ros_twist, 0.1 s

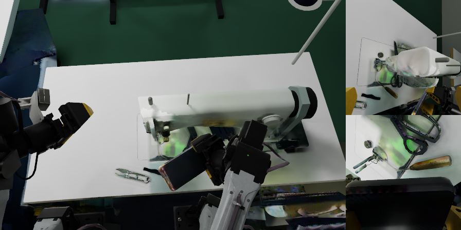R 155 -203 156, 34 39 -85, -76 -41 -50, 74. L 234 109 297, 56 -63 -54, 6 -62 78, 94. Camera -29 -103 885, 41 -3 -91, -7 -100 0

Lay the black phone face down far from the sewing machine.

right_twist: {linear: {x: -0.007, y: 0.080, z: 0.065}, angular: {x: 0.15, y: -0.24, z: 0.15}}
right_gripper: {position: 0.060}
left_twist: {linear: {x: -0.011, y: -0.023, z: 0.006}, angular: {x: -0.29, y: 0.00, z: 0.00}}
left_gripper: {position: 0.094}
